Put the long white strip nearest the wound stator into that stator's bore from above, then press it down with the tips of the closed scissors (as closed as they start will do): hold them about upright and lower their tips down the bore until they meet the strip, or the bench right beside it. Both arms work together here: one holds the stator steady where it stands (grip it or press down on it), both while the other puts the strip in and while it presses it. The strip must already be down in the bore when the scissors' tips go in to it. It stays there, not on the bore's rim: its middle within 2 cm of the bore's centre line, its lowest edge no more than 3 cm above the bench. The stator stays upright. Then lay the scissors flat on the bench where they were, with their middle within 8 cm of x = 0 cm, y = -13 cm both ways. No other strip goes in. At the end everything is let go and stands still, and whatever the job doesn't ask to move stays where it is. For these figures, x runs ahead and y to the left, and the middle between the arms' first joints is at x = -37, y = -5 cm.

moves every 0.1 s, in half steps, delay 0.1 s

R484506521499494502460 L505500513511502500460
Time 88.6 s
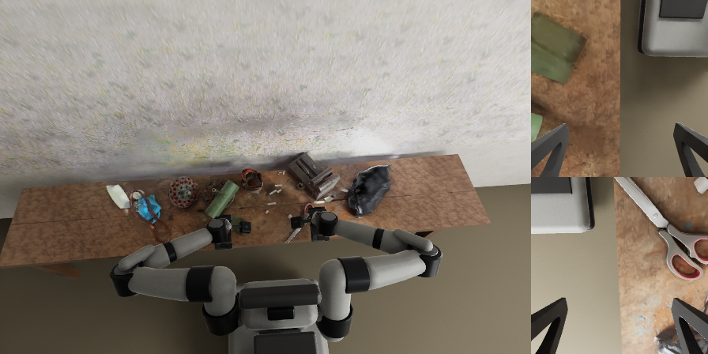C561 R546796352501600502495499600089e603709302 L453798344498600497509497400089e404710289

R467510544498488504460 L513504525518504499460
R452512557498484505460 L518504532522506499460
R447514559499484506470 L520506529522506499460
R448518556498486505486 L524506530525506498462e508502512
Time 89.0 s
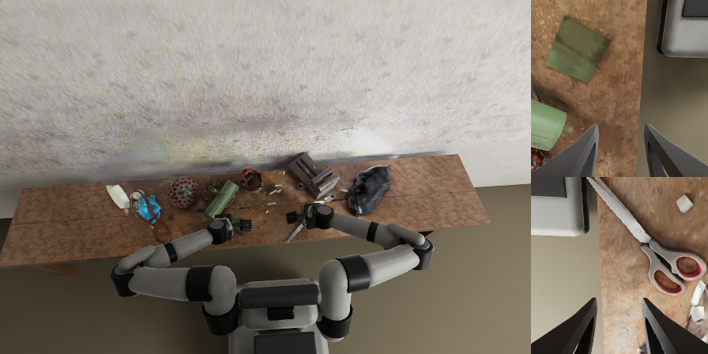C561 R541799360499600500488499599033e600713308 L453798350497599511507511401031e404710289

R463510534498490504500e476514533 L519506517514504498478e508494512
R463510534498488504500e475512531 L514502522514504498500
R459514547499484506500 L516496538522504499500
R449516558499482508500 L522502534525506498500
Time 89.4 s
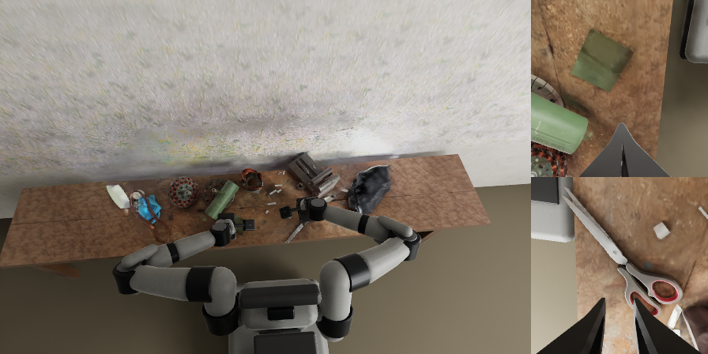C561 R534803368496600499479501598023e595717315 L456798355498597525504525403000e404711291

R462510535498488505500 L519506517514504498500
R464516530497490503500 L515508516512504499500e509500515
R461518544498488504500 L518506528520504500500e511502518
R450520557499486506500 L520504533524506500500
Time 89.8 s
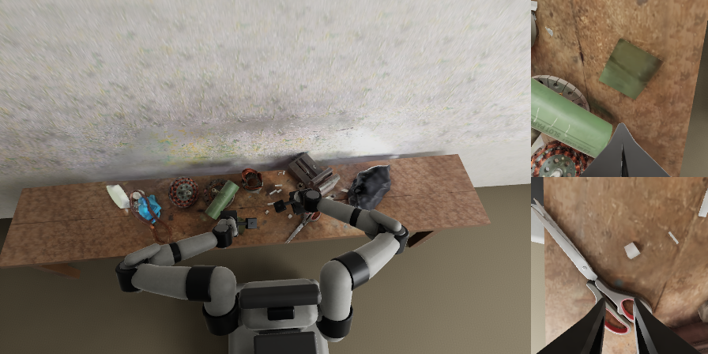C561 R527806377493600497471501596023e590722321 L458799361499592538501538408000e405713292

R461512533498490504500 L517502521514504498500
R462514531497490503500 L512506521514504498500
R458518545497488503500 L515510524521504498500
R451522555498488505500 L521510531522506499500
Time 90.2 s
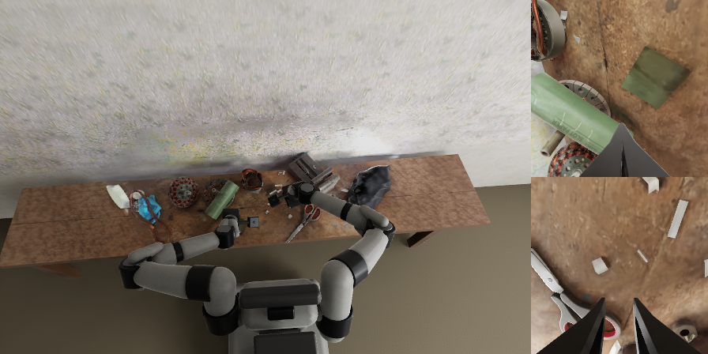C561 R521810386491600496463501593023e583728327 L460798366500586551499551414000e406715294

R460512530498492505500 L517510516512504499500e508510517
R461514528498490504500 L514508517513504499500e509508515
R459520543498488504500 L517504525521506498500
R450522552498488505500 L521504531525506498500
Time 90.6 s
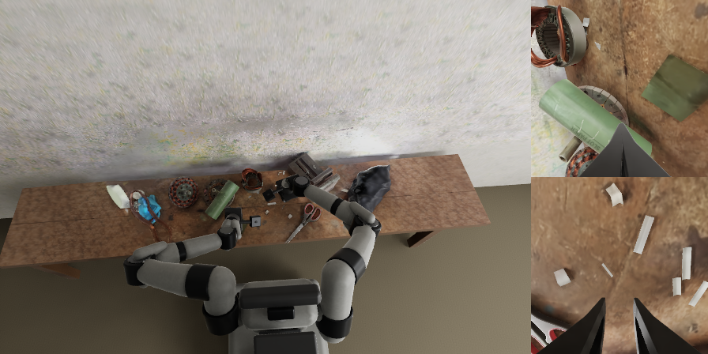C561 R514814395489599494457500590023e574733331 L463798372501578563496563422000e407718297

R459514528498490504500 L516512514512504499500
R459518528498490504500 L518512515512504499500
R460526541496486505500 L519506526521506498500
R453532547495486506500 L520510529523506497500
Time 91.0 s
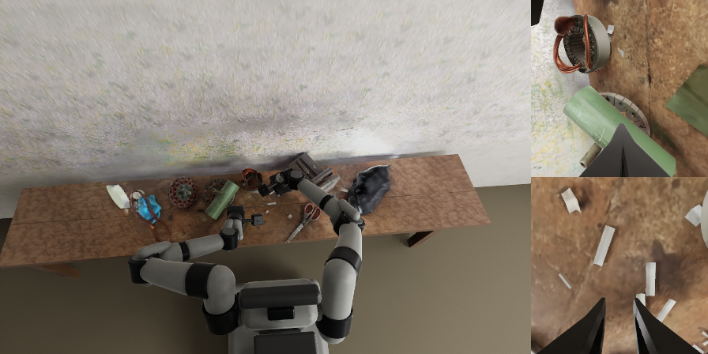C561 R508818404487599493450500587023e563737335 L465797377503568573494573432000e408722298

R455520521496490505500 L515510516514504498500
R465504500498494504500 L517508525521506498500
R486498496 L524504539531508499500
L517510525521504498500
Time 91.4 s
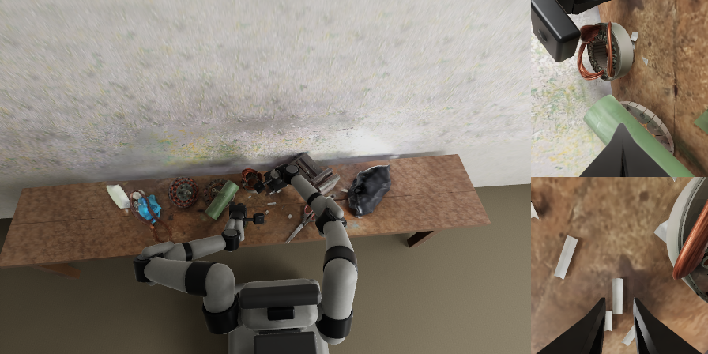C561 R501822409485598491445500584023e550739338 L467797383506555583491584446000e409728300

L523512517517504497500e505556494
L519506526523506497500e507562490
L520518518519506497500
L514524504507504499500
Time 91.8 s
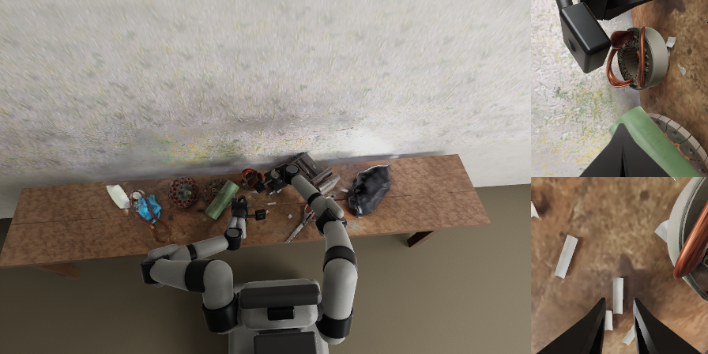C561 R502822409485598491445499584023e550739338 L469796390509539592490592462000e411737300

L514512508510504498500
L514504513512504497500e506548483
L508510510510502498500e504554477
L511524496503502497500
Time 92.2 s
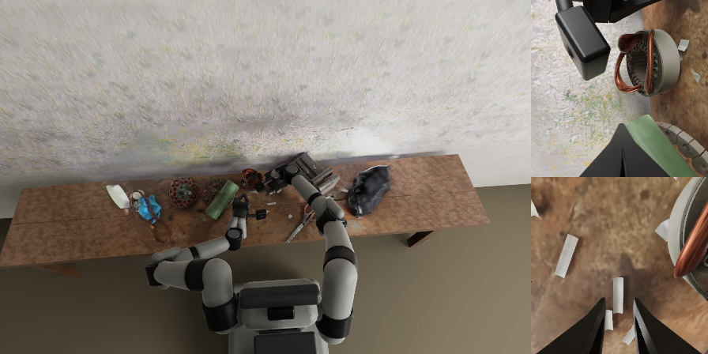C561 R502822409485598491445499584023e550739338 L470796394510530595488595471000e412743299

L514520498503504497500
L513510506508504497500
L508506510510502498500e508542482
L508510506505502498500e508546477
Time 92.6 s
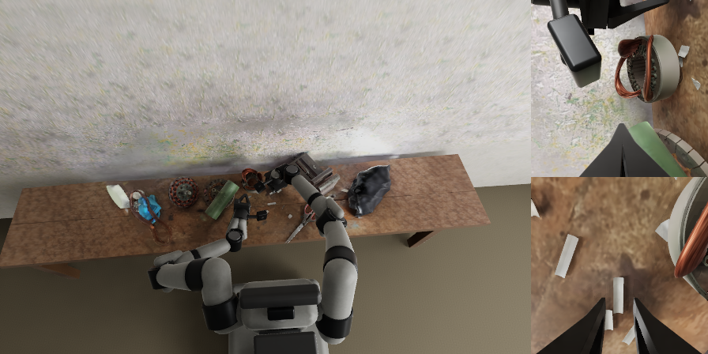C561 R502822409485598491445500584023e550739338 L471798395513525596488597477000e413748298

L508520493
L514514489
L511504496
L508504497
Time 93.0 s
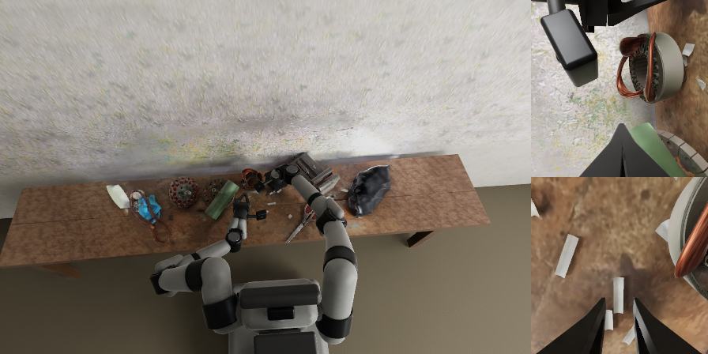C561 R502822409485598491445500584023e550739338 L471799395513523596489597478000e413753295

L508504497
L508504497
L505502498
L503502497
L503500499
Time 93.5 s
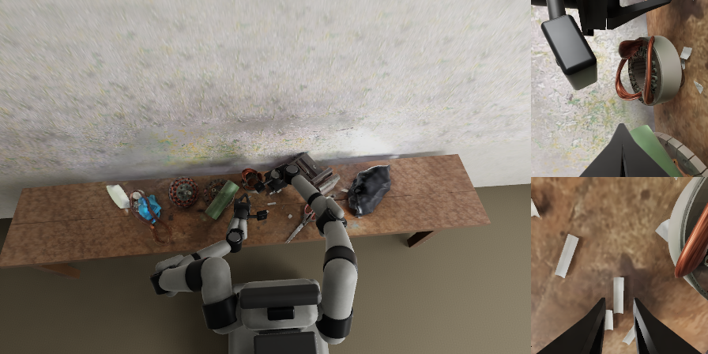C561 R502822409485598491445500584023e550739338 L472799395513524596489597478000e413753295

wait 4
R500504500
R502508501
R500512500
R499512502
R494512499500496500500
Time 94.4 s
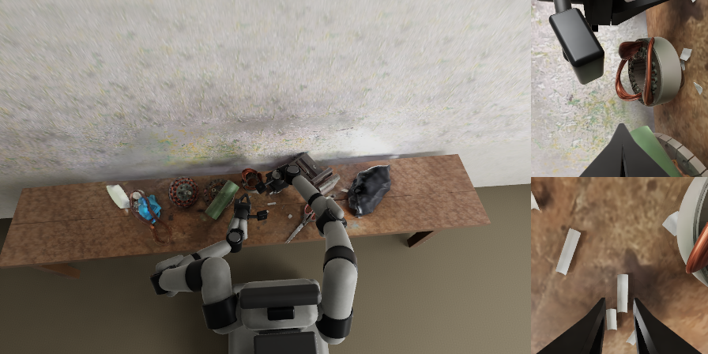C561 R504823408486599490446501584023e550740338 L472799395513524596489597477000e413753295

R491506500
R491506500
R492508503
R493510501
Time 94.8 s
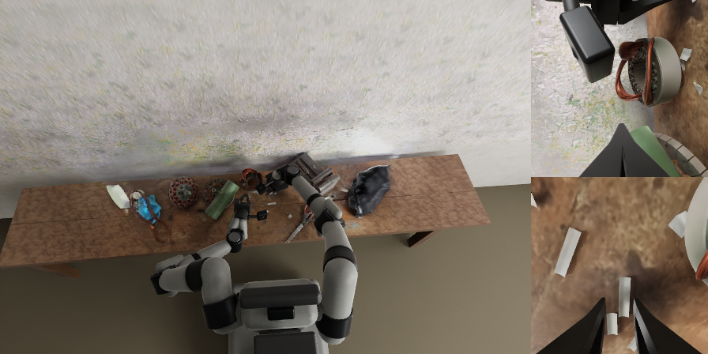C561 R504825408487599490444501583023e549740338 L472799395513524596489597477000e413753295

R491510500
R491510500
R491512500
R500500500
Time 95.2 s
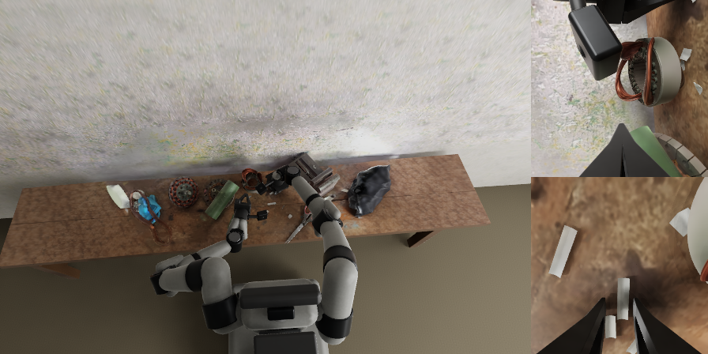C561 R504826409487599490444501583023e547740338 L472799395513524596489597477000e413753295

R500500500
hold
hold
hold
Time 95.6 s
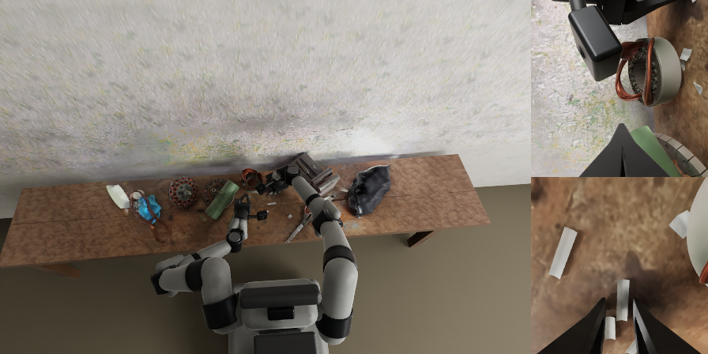C561 R503826409486599490444501583023e547740338 L472799395513524596489597477000e413753295

R499502502
R499504502500500500485
R499504502500500500485
R499504502501500498493
R498500499
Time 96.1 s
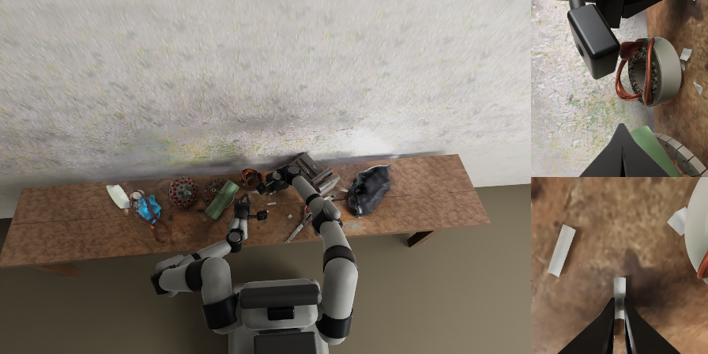C561 R504826409486598490444501583008e547740338 L472799395513524596489597477000e413753295

hold
hold
hold
hold
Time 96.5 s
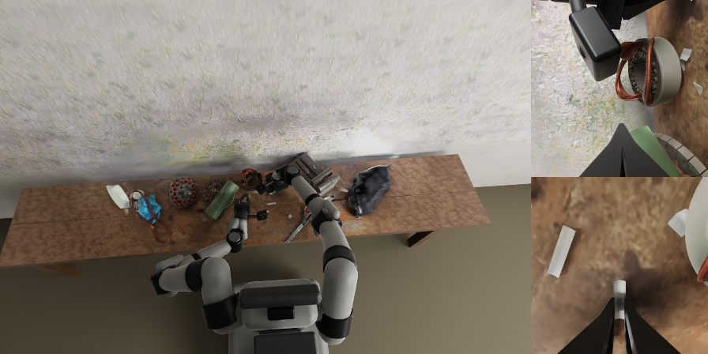C561 R503826409487599490444501583008e547740338 L472799395513524596489597477000e413753295

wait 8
R501488498
R500474500
R498450505504516502500
R492426514510532502500 Le501520483
R483420519514538504500 Le503524479
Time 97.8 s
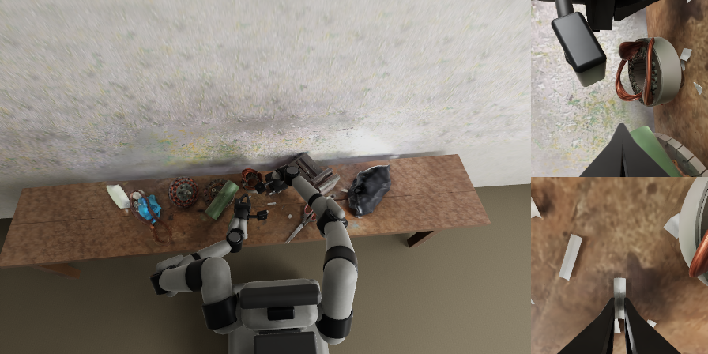C561 R502821407485598491451501587008e552739338 L472799395513524596489597478000e413754295

R479426523514538504500 L498510495
R463438523512536503500 L498510495
R449444525512536503500
R435454523511532505500 L503510528e517532497
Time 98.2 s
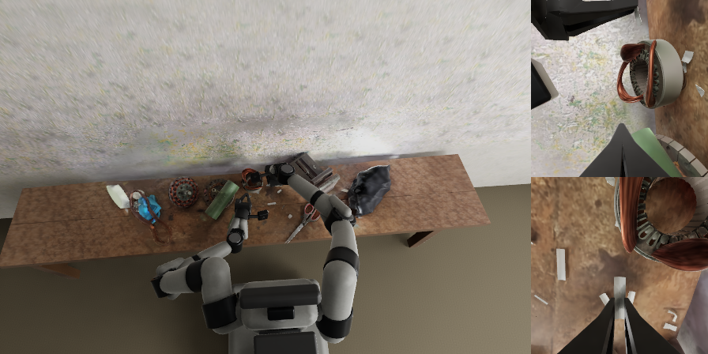C561 R500809412484599503479493598008e556735338 L473799395514524596490597478000e414756293

R424460518510524507500 L505522548e531542505
R433470516508520506500 L507524552
R463480514505512502500 L509512528
R473488512505510502500 L505506524
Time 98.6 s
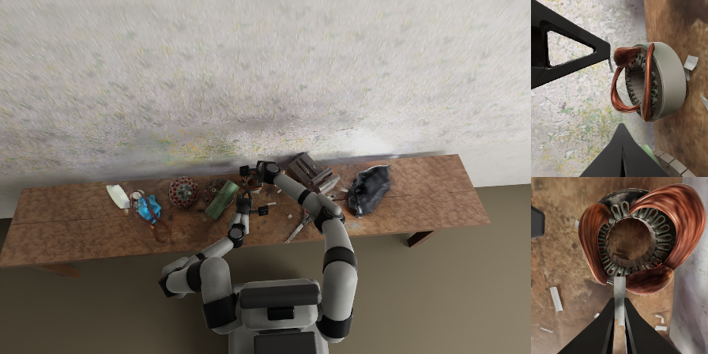C561 R489804414482598511496488599008e548735339 L474803402514524596490597477000e418761295

R475490511505512502500 L499504530
R470488508505510502500 L501508531e522524505
R471492502504506502500 L504502526e521522503
R477494503504506502500 L504500521
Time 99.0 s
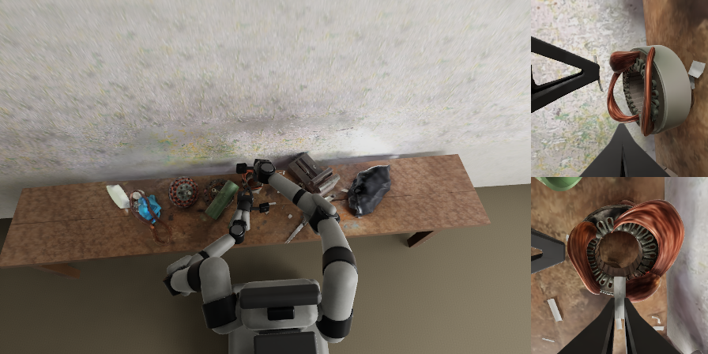C561 R485803416483597515504485599008e544735339 L474804407514524596489597478000e421764296

R482494505504506502500 L499512513
R484496506503506503500 L500510511
R484494506 L499504513
R483494503502504501500 L498502514
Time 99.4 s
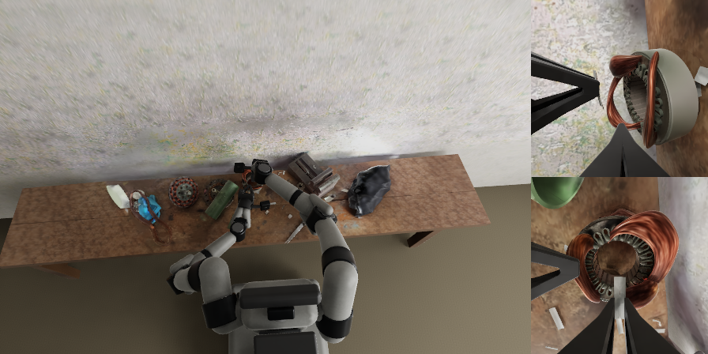C561 R483803416483597517508484598008e541735339 L475806409514524596490597477000e423766297

R483494503 L498500514e512516497
R483492503504502502500 L497500512e511516494
R488492503 L500502504
R492494503 L500504500
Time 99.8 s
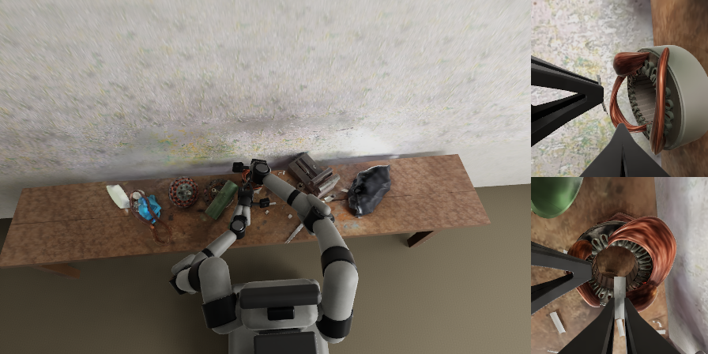C561 R482803417484597518511484598008e540735339 L474805412514523596490597478000e425767297

R490494502 L497504501
R492492503 L497504501
R492492503 L498504499
R490494502
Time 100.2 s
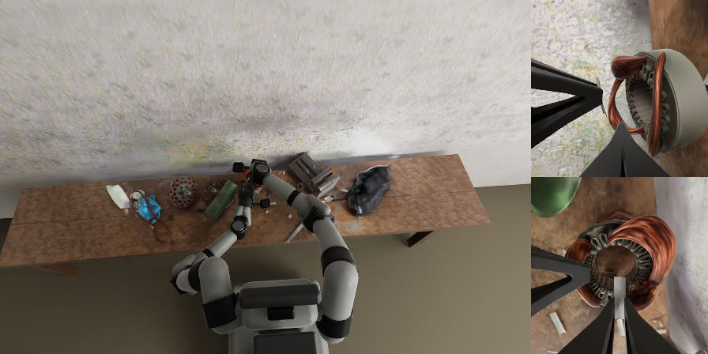C561 R482803417484597518511483598008e540736339 L475806411514524596490597478000e425768297

R493496501
R496498500
hold
hold
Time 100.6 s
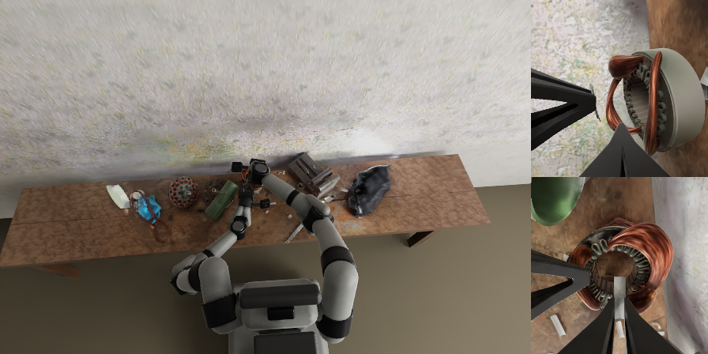C561 R481802417483597519511483598008e539736339 L475806411514524596489597477000e425768297

hold
L501502498
L502504495500504500500
L504504495
L501506494502504501500
L501506494502504501500
L497510492499506502500
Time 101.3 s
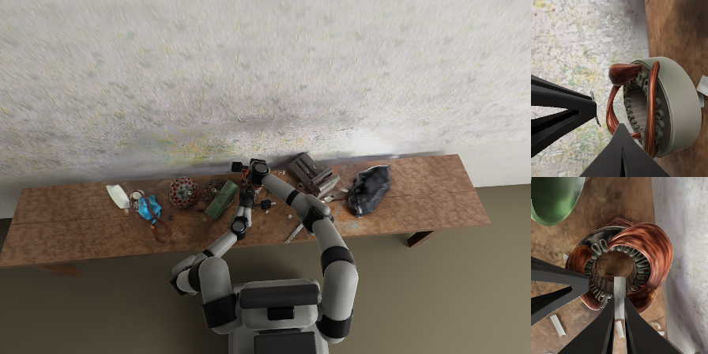C561 R481802417483597519511483598008e539736339 L477807411517524596490597478000e425768297

L495510491
L494512495e499510487
L495512496502502501500e504514486
L499516493
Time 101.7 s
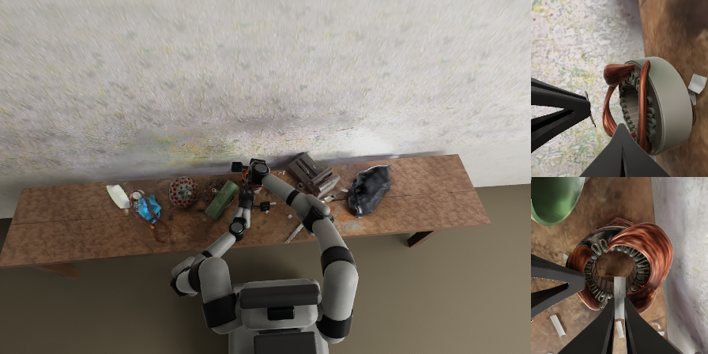C561 R481802417483597519511483598008e539736339 L476808410519524595488597478000e425768296

L504508495
L501508498
L501510498
L501514498
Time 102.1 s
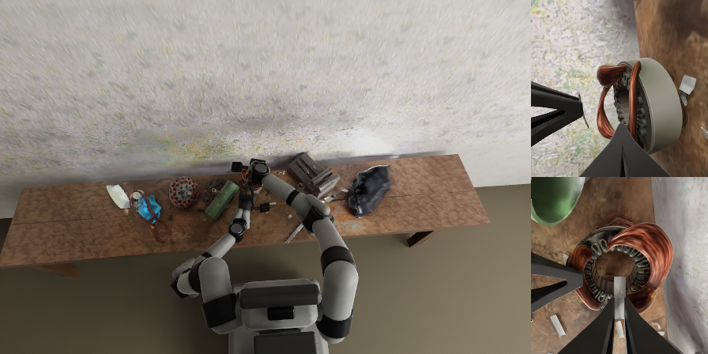C561 R481802417483597519511483598008e539736339 L476810409520523595488597479000e425770295

L499516497
L500500500500500500500
L500500500
hold
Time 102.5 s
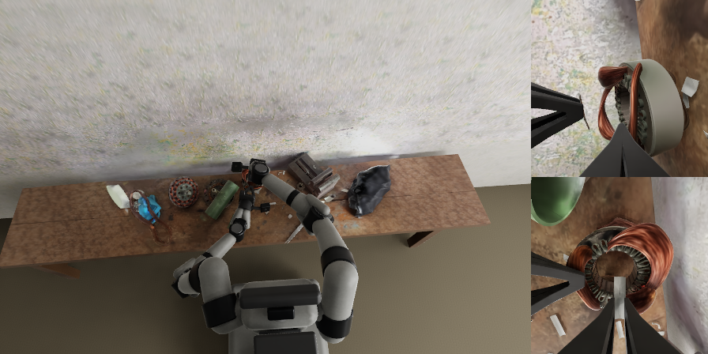C561 R481802417483597519511483598008e539736339 L477810410520522595488597480000e426770295

hold
R496508498500504500500 L498504499
R492518499500508500500 L499506497
R487534494497512501500 L499506497
R482542492497512501500 L498504499
R487544494498506499500 L498504499
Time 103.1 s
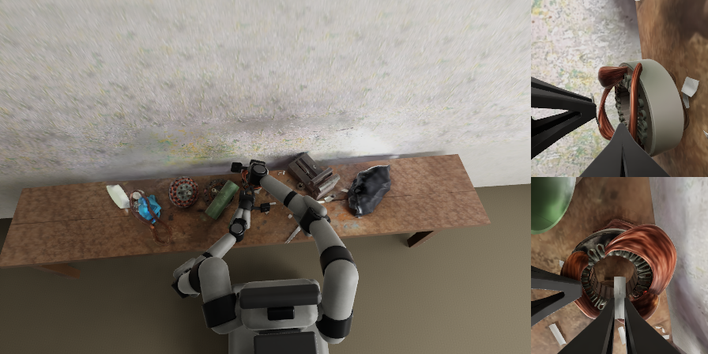C561 R480806417484597520516482597008e536737339 L477810410520522595488597480000e426770295

R490540498 L498504499e507512490
R496532500 L498504499e508514488
R494524499 L500506496
R494520499 L503504497
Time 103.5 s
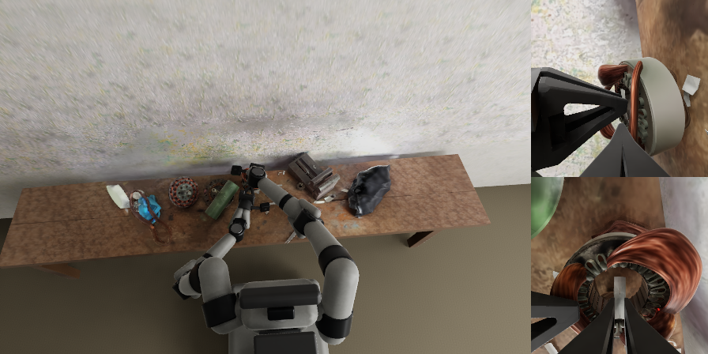C561 R479813417485597520518482597008e531739338 L476810410520522596488597480000e427771294

R494518499
R495516498
R495512496
R496512498
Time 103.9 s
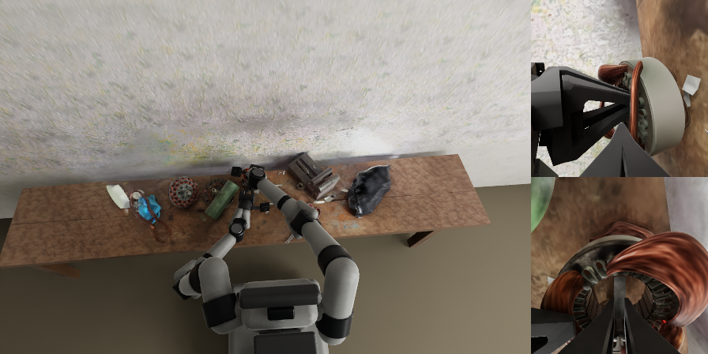C561 R479816418485597520518482597008e529739337 L476810410519522596488597480000e427772294

R498512499
R496512498 Le507512490
R497512497 Le507512490
R497508497 L503504497
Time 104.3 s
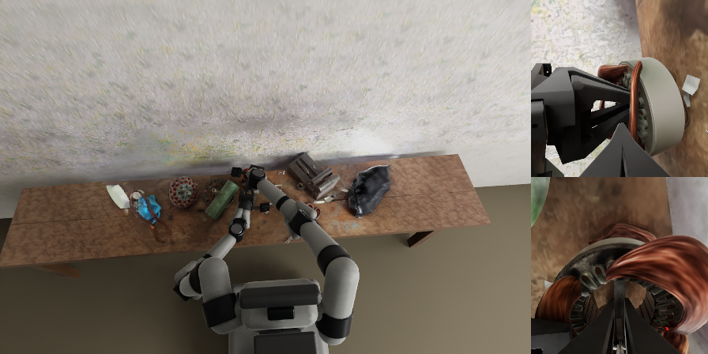C561 R479818418485597521518482597008e527739337 L476810410520522596487597480000e427773293

R500506496
R501504498
R499504497
R499504497
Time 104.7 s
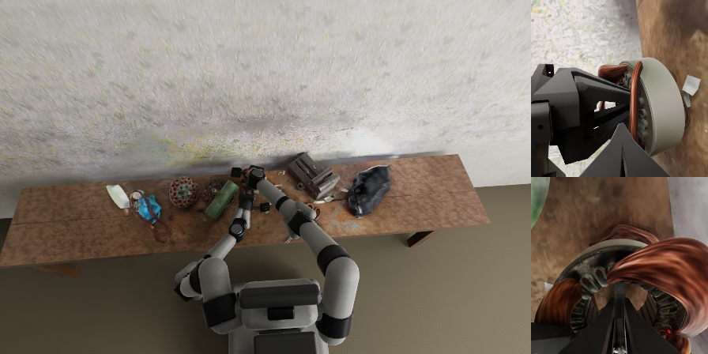C561 R478818418485597520518482597008e527739337 L476810410520522596488597480000e428773293

R501504498
hold
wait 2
R501500498500500500506 L498504499
R501500498500500500506 L498504499
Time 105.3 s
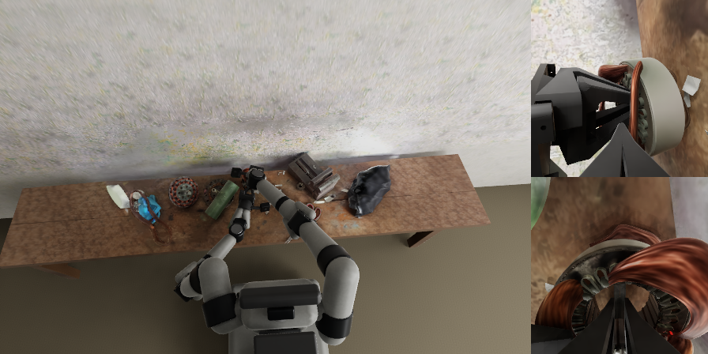C561 R478819418485597520518483597008e527739337 L476810410520522596488597480000e428773292

R499482497500500500505 L498504499
R502462496 L498504499
R502440495 L498504499
R505424498 L498504499
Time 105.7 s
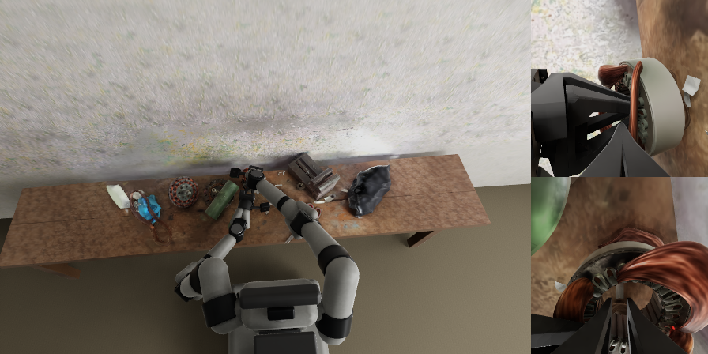C561 R477815416484597520518483597013e530739337 L476810410520522596488597480000e428773292

R504446500 L498504499
R530470487499488497500 L498504499
R554480472495476496500 L498504499e506510492
R582490469494472493500 L498504499e506510492
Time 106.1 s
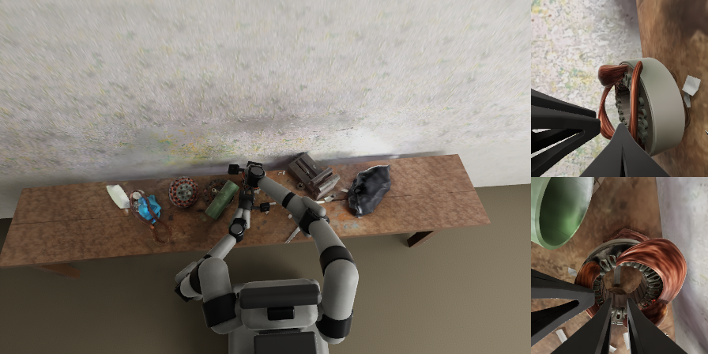C561 R478805414483597519511483598013e538737338 L476810410520522596488597481000e428773292

R589494474497472492500 L502506496
R565498479498480495500
R556502473496478494521
R560500465496472494521
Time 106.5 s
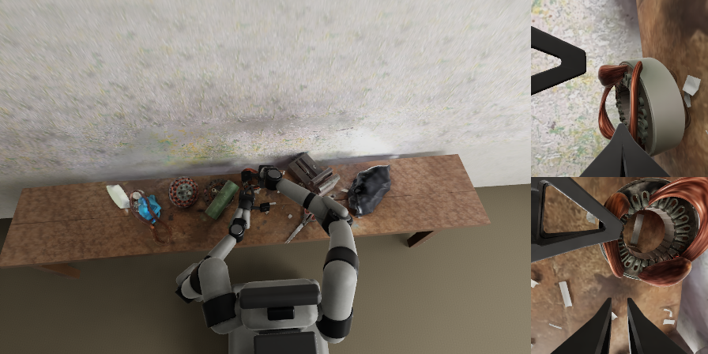C561 R492805409484598514493485599018e556736337 L476810410520521596487597481000e429775291

R555500470496478494512
R565506477496480494500
R564508470495472496500
R554508472495478496500
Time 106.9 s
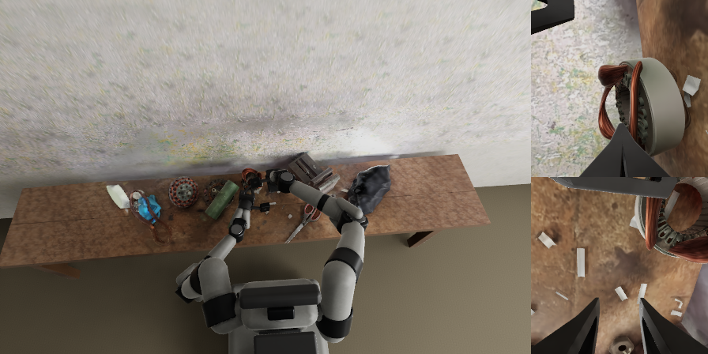C561 R502806403484598510474487596034e567733334 L476810410520521596487597481000e429775291

R564512476496480494500
R562516471496474494500
R558516474496478494500
R564516476496480494500 Le505508494
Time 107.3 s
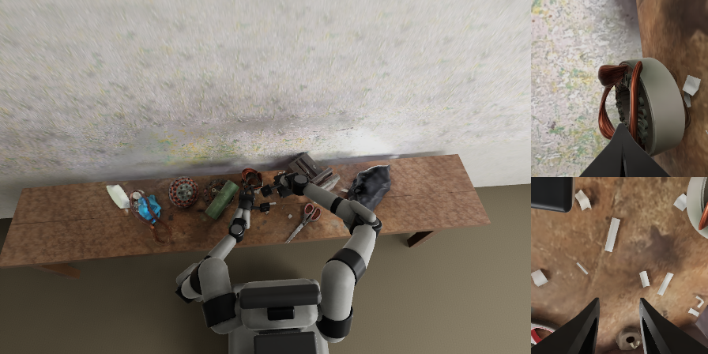C561 R513809398485599505459490590034e576730331 L476810410520521596487597481000e429775291

R562516471496474494500 Le506508492
R559518472496476494500 L502506496
R565518472496478494500
R567518469496474494500
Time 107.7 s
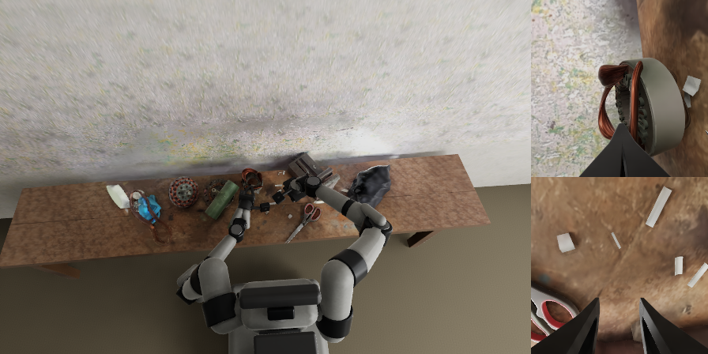C561 R524812394487599501443492582034e583728327 L476810410520521596488597481000e429776290

R563520472496478494500
R562520471496480494500
R556520473498478495500
R556520473498480495500
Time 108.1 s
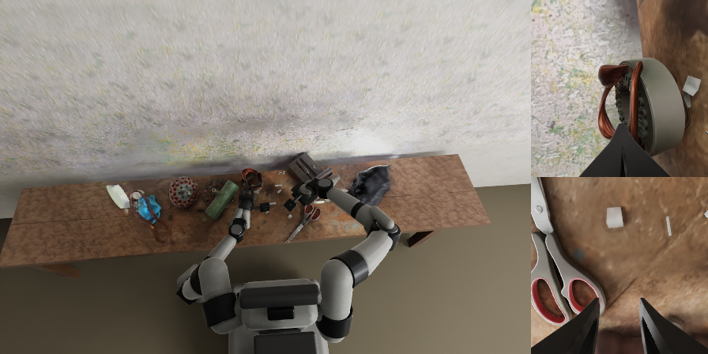C561 R535815389491600498430495571034e587726324 L476810410520521596488597481000e429776290

R539514482497488497500
R529512485497490497500
R524510487499490497500
R526512486499490497500
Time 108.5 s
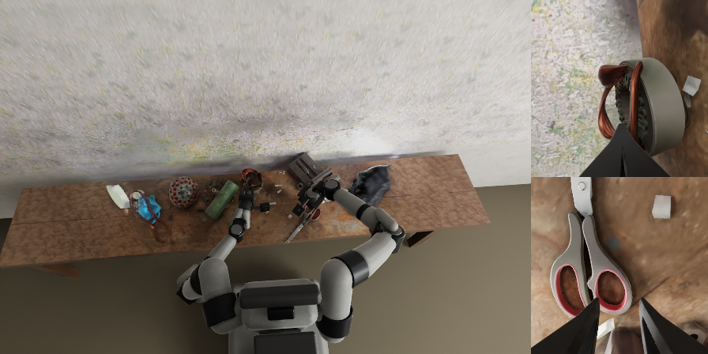C561 R541817386493600496423497563034e590725322 L476810410520521596488597481000e429776290

R526512486497492497500
R521512488497494497500
R516508490498494499500
R513508491
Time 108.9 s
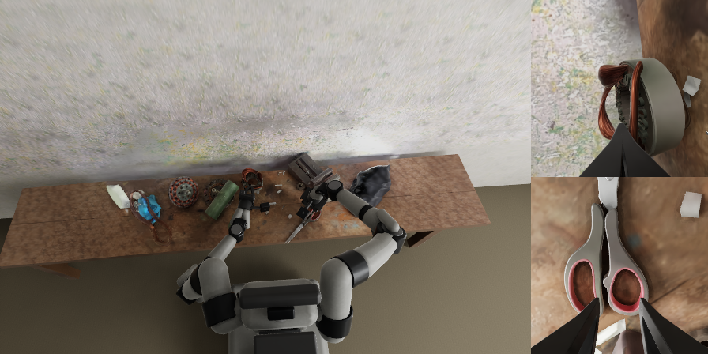C561 R545819384495600495419499559034e590725321 L476810410520521596488597481000e429776290

R515508491499496497500
R515506491
R513506491498496499500
R512504492 L500504500
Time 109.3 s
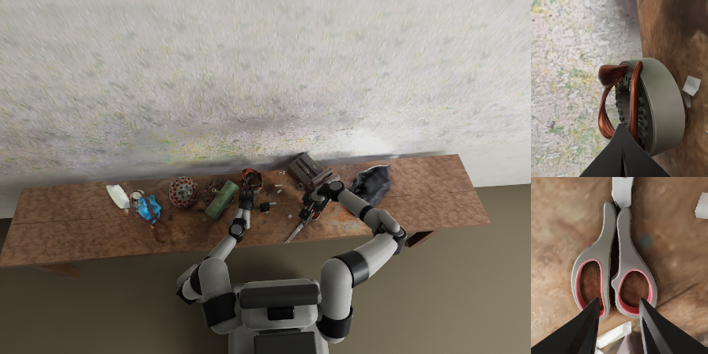C561 R547820383495600494417499556034e591725321 L476810410520521596488597481000e429776290

R509504495
R503502497 L498504499
R503502497 L498504499
R503502497 L498504499
L498504499
L498504499
L498504499
L498504499
L498504499
R501504498 L498504499
R501508498 L498504499
R501512498500502500500 L498504499
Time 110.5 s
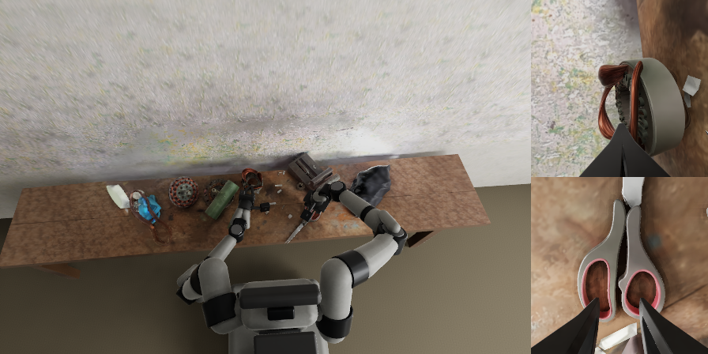C561 R548821383495600494417500556034e591725320 L476810410520521596488597481000e429776290

R498514499 L498504499
R497514501 L498504499
R498510504500502500500 L498504499
R490508502 L498504499
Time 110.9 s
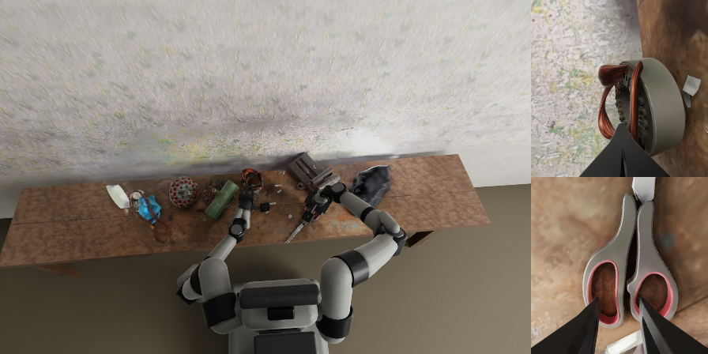C561 R550823382496600494418500557034e591727320 L476810410520521596488597481000e429776290

R488508501 L498504499
R490510502 L498504499
R492506503 L498504499
R491506505 L498504499
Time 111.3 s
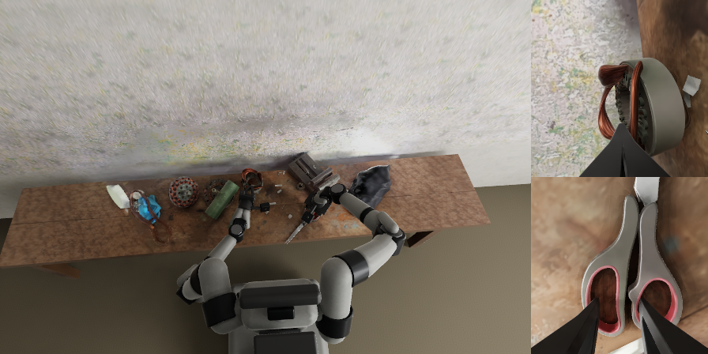C561 R550825382496600493418501557034e591728321 L476810410520521596488597481000e429776290

R491508505 L498504499
R490512502 L498504499
R500500500 L498504499
L498504499
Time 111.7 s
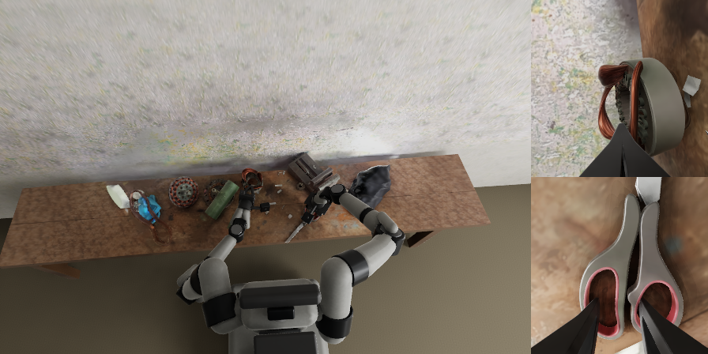C561 R550826382496600493418501557034e590728321 L476810410520521596488597481000e429776290

L498504499
L498504499
R497500501500500500466 L498504499
R497500501500500500466 L498504499
